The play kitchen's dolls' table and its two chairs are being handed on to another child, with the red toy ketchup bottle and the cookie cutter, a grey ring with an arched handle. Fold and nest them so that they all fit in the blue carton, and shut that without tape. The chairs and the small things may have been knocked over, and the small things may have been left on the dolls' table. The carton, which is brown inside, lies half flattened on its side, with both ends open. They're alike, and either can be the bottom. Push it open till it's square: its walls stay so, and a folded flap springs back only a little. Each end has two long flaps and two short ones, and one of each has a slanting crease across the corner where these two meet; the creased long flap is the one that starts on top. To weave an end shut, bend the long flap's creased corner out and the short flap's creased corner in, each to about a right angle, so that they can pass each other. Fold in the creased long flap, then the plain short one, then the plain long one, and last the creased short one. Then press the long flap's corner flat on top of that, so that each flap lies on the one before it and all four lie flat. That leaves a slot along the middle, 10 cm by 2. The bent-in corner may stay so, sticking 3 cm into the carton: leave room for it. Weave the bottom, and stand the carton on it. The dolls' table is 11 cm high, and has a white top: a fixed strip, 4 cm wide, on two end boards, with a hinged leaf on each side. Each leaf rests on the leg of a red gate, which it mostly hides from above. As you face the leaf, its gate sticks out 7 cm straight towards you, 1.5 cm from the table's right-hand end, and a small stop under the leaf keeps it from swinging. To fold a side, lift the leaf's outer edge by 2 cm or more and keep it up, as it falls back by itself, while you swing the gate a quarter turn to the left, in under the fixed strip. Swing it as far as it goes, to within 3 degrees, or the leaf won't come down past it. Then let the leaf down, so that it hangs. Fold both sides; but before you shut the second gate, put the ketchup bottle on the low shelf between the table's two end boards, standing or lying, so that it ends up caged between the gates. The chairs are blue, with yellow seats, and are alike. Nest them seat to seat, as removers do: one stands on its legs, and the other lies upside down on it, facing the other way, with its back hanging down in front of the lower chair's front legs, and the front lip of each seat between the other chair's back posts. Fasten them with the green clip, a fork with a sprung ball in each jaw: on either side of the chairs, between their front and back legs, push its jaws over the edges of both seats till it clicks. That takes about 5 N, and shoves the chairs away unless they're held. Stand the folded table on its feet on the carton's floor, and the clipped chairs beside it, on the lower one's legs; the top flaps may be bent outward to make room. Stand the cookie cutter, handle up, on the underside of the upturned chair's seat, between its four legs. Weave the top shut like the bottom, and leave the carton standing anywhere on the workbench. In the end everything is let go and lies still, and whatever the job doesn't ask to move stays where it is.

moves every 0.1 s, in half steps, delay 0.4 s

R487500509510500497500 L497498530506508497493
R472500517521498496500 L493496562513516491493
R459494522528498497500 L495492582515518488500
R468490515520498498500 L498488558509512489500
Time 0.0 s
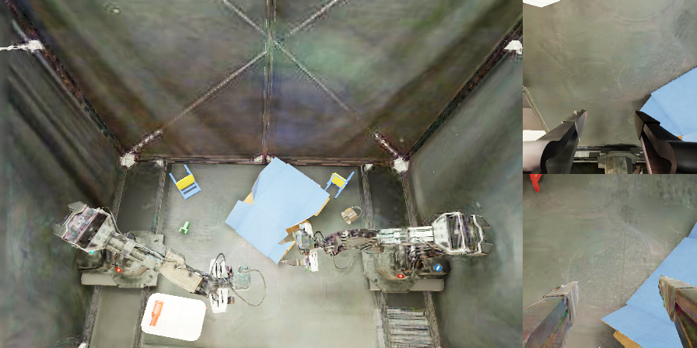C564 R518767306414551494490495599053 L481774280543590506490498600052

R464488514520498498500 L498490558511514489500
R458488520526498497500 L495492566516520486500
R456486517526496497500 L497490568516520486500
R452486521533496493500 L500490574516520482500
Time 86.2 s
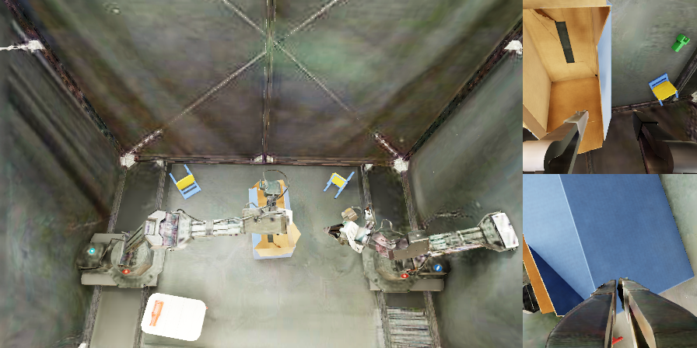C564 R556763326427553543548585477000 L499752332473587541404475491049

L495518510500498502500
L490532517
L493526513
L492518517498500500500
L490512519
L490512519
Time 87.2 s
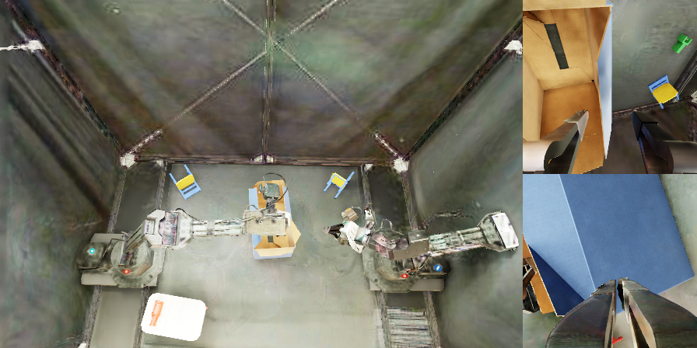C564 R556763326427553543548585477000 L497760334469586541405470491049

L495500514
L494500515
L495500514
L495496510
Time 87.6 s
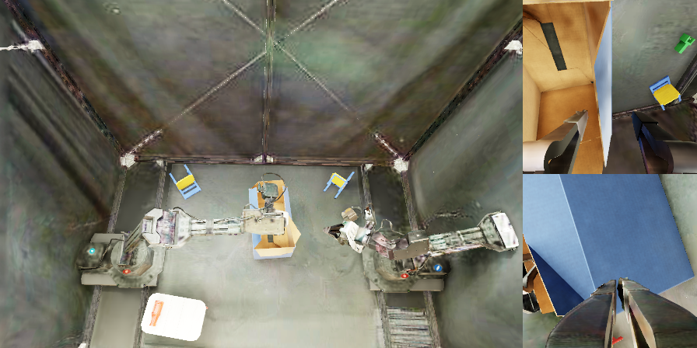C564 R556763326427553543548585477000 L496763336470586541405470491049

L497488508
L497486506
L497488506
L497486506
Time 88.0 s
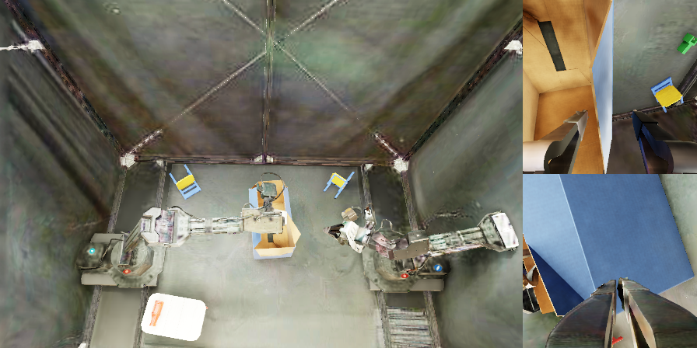C564 R556763326427553543548585477000 L495765337470586541405471491049

L499486506
L499488506
L500494502
hold
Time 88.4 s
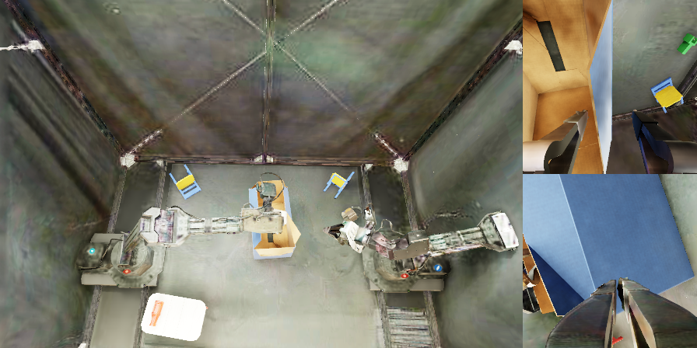C564 R556763326427553543548585477000 L495766337470586541405471491049

hold
hold
hold
hold
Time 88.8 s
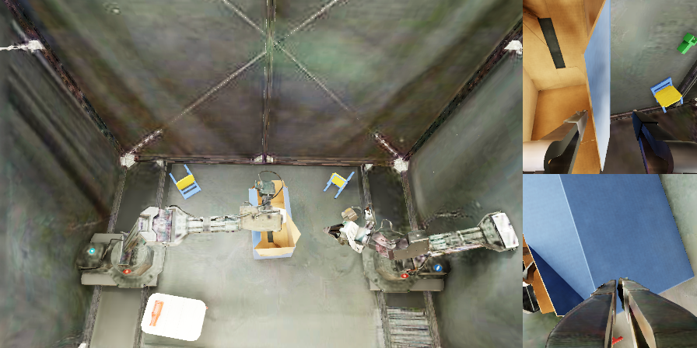C564 R556763326427553543548585477000 L495764338471587541404473490049

L500500500500500500460
L500500500500500500460
L500498500500500500465
L500500498500500500484
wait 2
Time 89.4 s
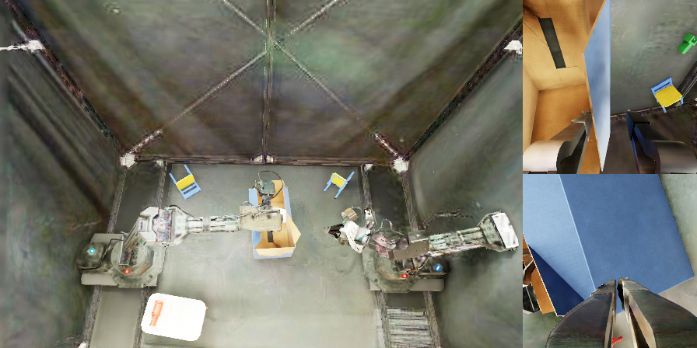C564 R556763326427553543548585477000 L495764338471587540404473490026

hold
hold
hold
hold
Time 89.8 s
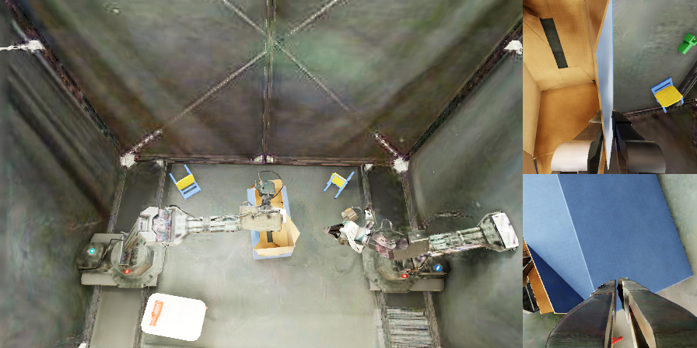C564 R556763326427553543548585477000 L495764338471587540404473490003

hold
R488472499500498504500 L498500500501500492498
R478442496501496510500 L498500500502500482498
R472420495499496514500 L496500500503500476498
R482440498499498510500 L496502498500500482498
R472444499499498514500 L496504498500502484498
R458440494498496520500 L494504495500502482498
R449430491499494524500 L494504495503502476498
R462446496500496518500 L496504498502502482498
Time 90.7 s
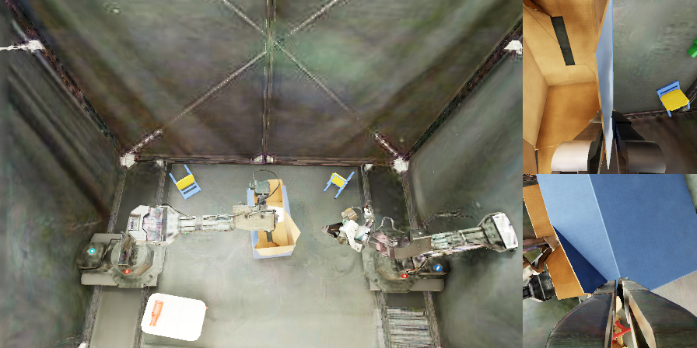C564 R552755324424550541546587479000 L495763338480589542402483489003

R460446494500492518500 L496506498502502484498
R455440489500492520500 L494508497502502482498
R449430487499490524500 L496506496503502476498
R463446490500492518500 L496506496502502484498
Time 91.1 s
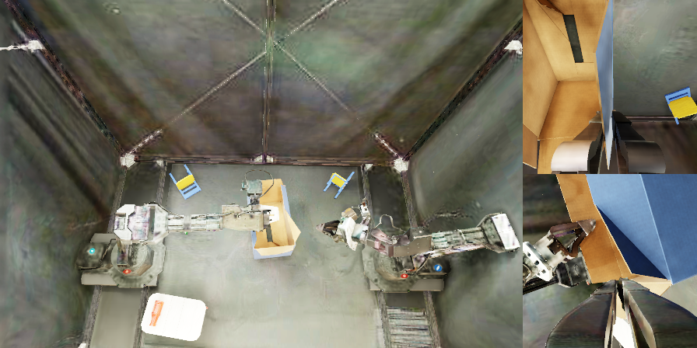C564 R546746323418542538537591479000 L494763338492590542401496489003

R461446486500490516500 L496508498502502484498
R456438483500488518500 L496510498502504482498
R448430476498484520500 L496510498502504478498
R465446486498490516500 L496512496502504484498
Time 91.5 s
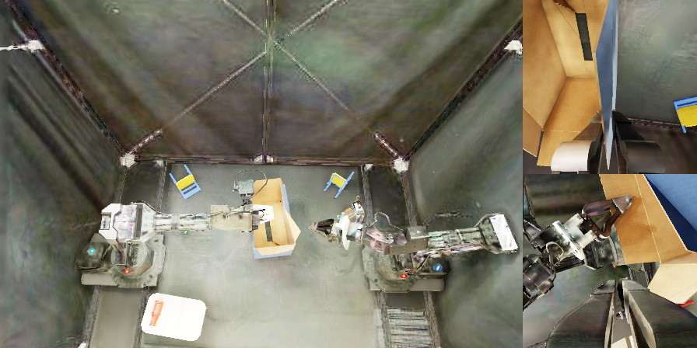C564 R538737321412533533528594481000 L493763338503590544401509489003

R463448484499488514500 L498510496502502484498
R456442477499484514500 L496512496502502482498
R449432470496478516500 L496512498504504478498
R464448480497486512500 L498514496503504486498
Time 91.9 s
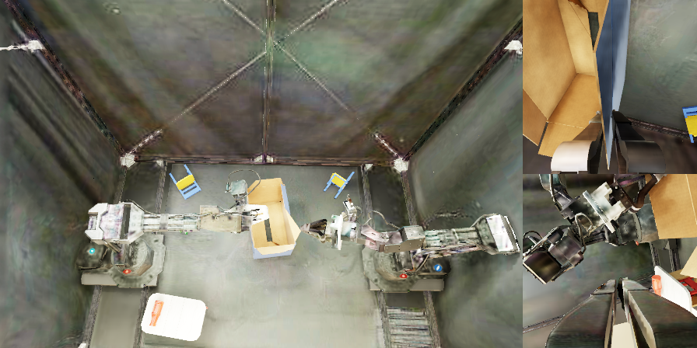C564 R530728317406524526520596482000 L492763338514588545403522489003

R464448478497484512500 L501514494502504484498
R459440472497480514500 L499516494502504482498
R451434467497476514500 L498514496502504478498
R468446479499484512500 L499516494503504486498
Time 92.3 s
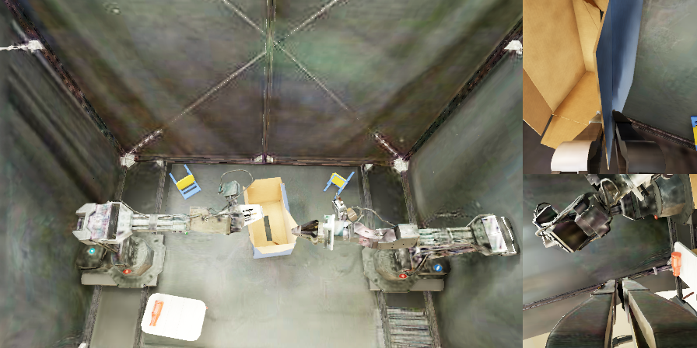C564 R523721312403519515516597482000 L491763339525585546407534489003

R468444477499482512500 L498516496503504486498
R463438472497476512500 L497516492504506482498
R459434470497474512500 L499516492504506480498
R455440465499468508500 L499518492505506474498
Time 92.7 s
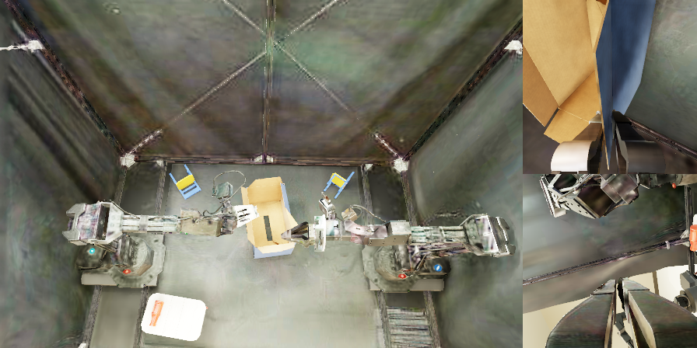C564 R515714306401514503513598483000 L491763339536580547412546489003

R452444459498462504500 L497520494505506468498
R456466463497460494500 L497522492506508466498
R461482470497464486500 L497522490508510467498
R471504485500470478500 L499522490508510483498
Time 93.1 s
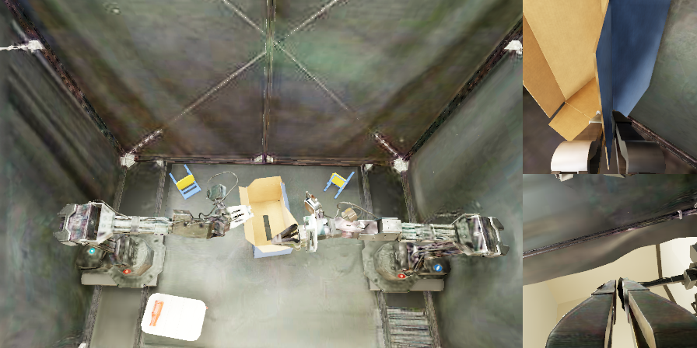C564 R507707300401510487512598483000 L490763339547573549420559489003

R477516493503474472500 L499520492506510499498
R485524506503480468500 L501520492503506506498
R490528517506484466500 L499520494501504506498
R495532530506492464500 L500520496501502506498
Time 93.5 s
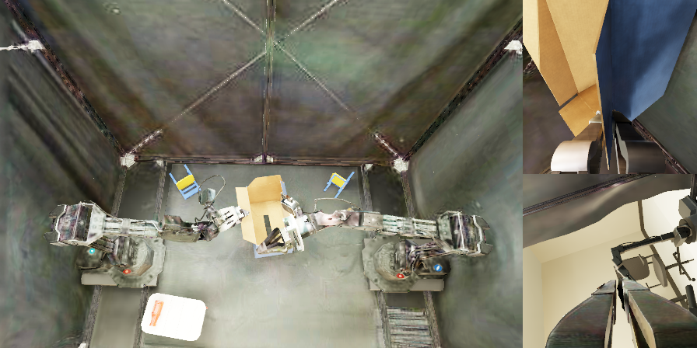C564 R498706293408517464524596484000 L490763339563558551437577490003

R498534538506496462500 L500522496501502506498
R503530545508500465500 L501520494501502506498
R507532551508502465500 L500516496
R512530558508508465500 L498510498
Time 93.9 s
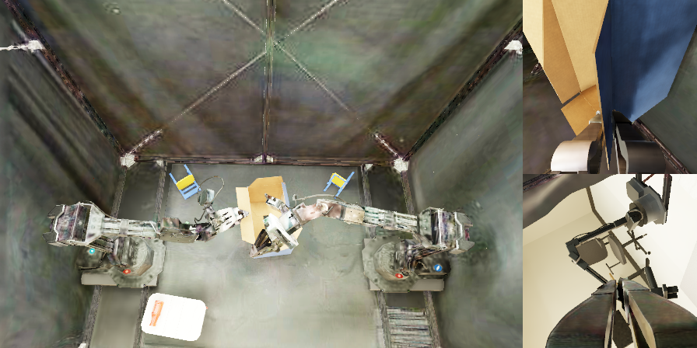C564 R494715294420539454548587490000 L490763339565556551438578493003

R514530562510510465500 L498508500
R515526564510512465500 L498506500
R517524568510514467500 L498506500
R521518571511518469500 L498504500
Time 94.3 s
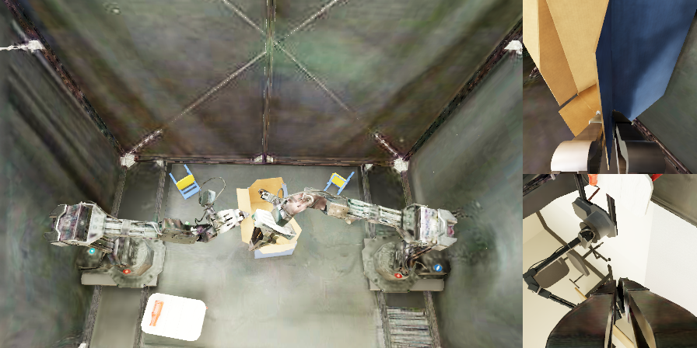C564 R494727301435561455570571494000 L490765338565557551437577494003

R524516573513520469500 L498504500
R517498546508514483500
R519494548508514483500
R522498559510518479500
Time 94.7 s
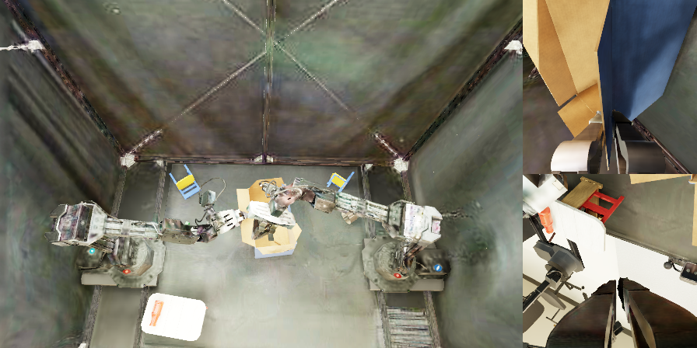C564 R496737312450579463586551492000 L490765338565557550436577494003

R529504571513524473500
R532504576513526473500
R536500574515526473500
R536496574515526473500
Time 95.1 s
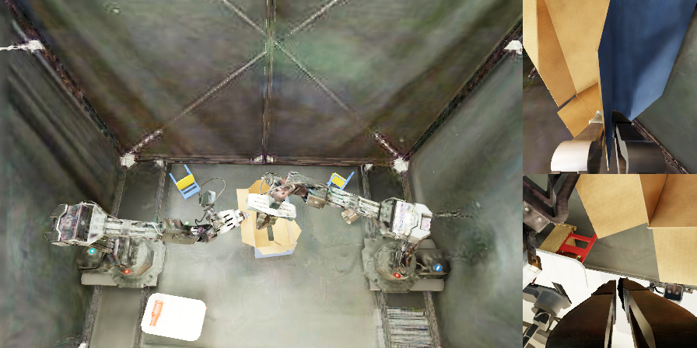C564 R500743321463589472593535487000 L490765338565557550436577494003

R525484549511518487500
R523484545511518489500
R524482543511518489500
R525482545509520489500
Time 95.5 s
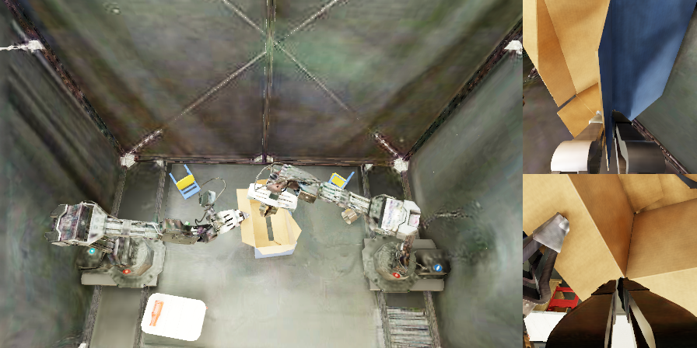C564 R505749334480597484596516475000 L490765338565557550436577494003

R519478532507514495500
R517476528506512497500
R516474524506512499500
R514474524506512499500
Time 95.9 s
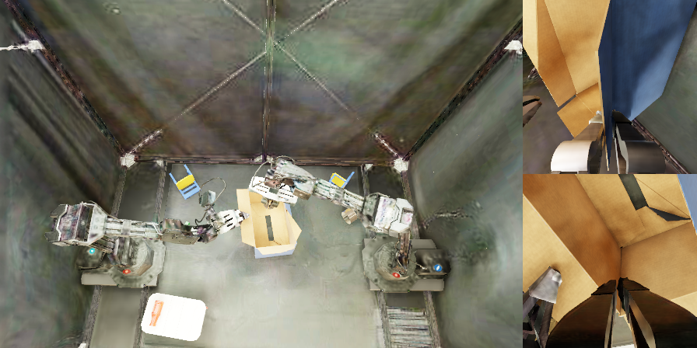C564 R509752342491599491594506467000 L490765338564557550436577494002

R514474522506512499500
R512474519506510501500
R512474519506510501500
R512474519506510501500
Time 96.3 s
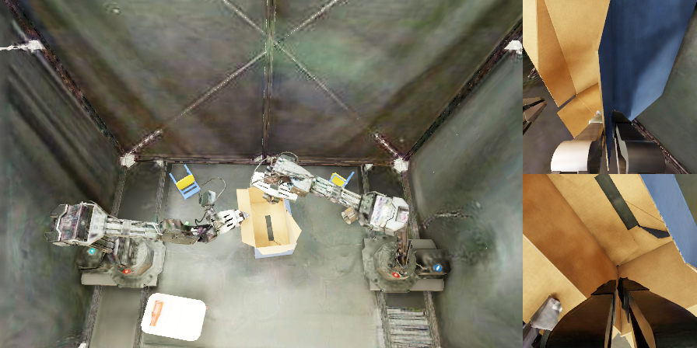C564 R512753346497600495592501462000 L490765338564557550436577494002

R510476517504510500500
R509472511504508504500
R505472509503506506500
R504470504503504508500
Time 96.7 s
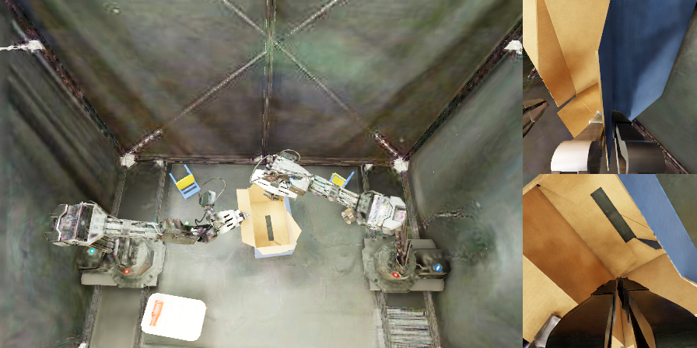C564 R513753349502600498591497458000 L490765338564557550436577494002

R504470504501504508500
R504470502501504508500
R504472502501504508500
R504472500501502506500
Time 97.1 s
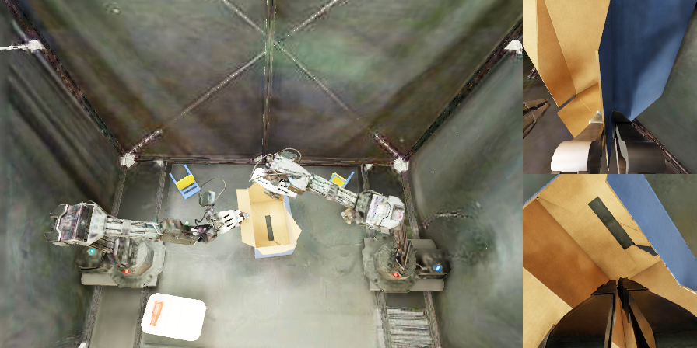C564 R514754350504600499590496456000 L490765338564557550436577494002

R504474500501502506500
R502482500
R500490500
R500496500
hold
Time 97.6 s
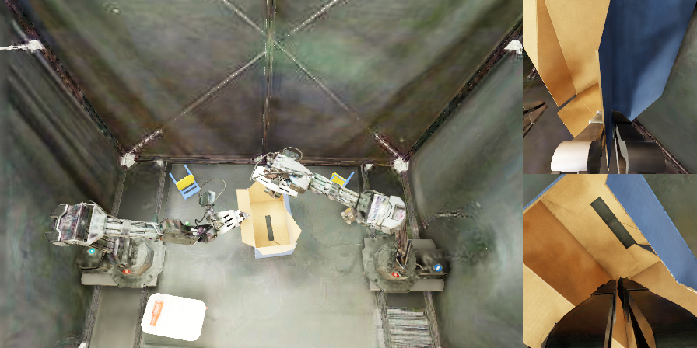C564 R514752351502600499589497455000 L490765338564557550436577494002

hold
hold
hold
R499530506
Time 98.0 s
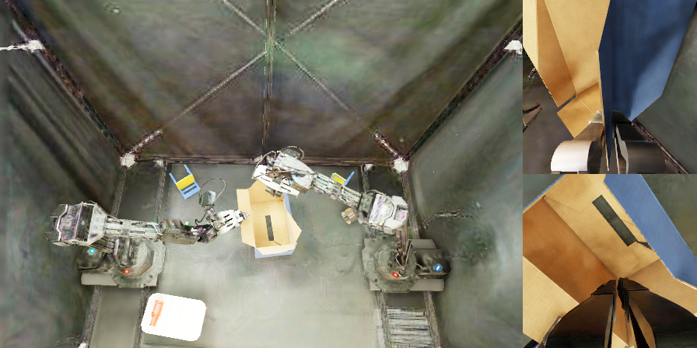C564 R514750351501600499589499454000 L490765338564557550436577494002

R497558512
R519560512
R545548511
R561528509
R559520510
R544514507
